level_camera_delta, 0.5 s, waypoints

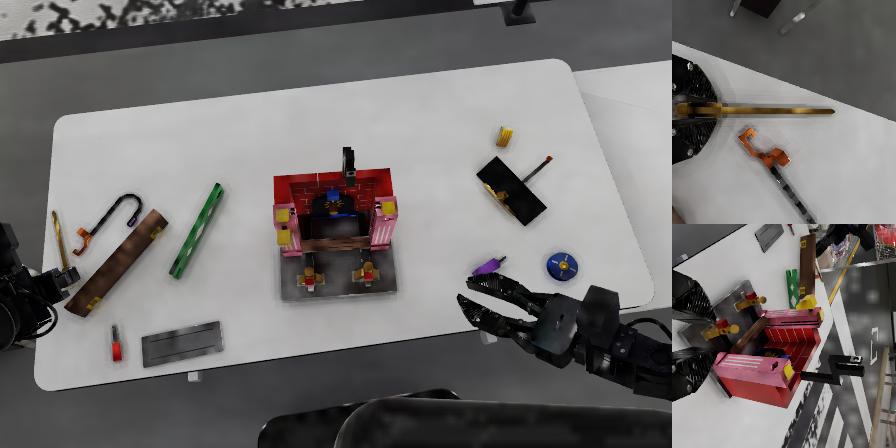R 204 711 159, -73 47 49, 55 -1 84, 21. L -530 904 237, -19 88 43, 92 1 39, 14. Camera 925, 0 93 36, 100 0 0

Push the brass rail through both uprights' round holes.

R472509507498496492499 L502486501501500500486
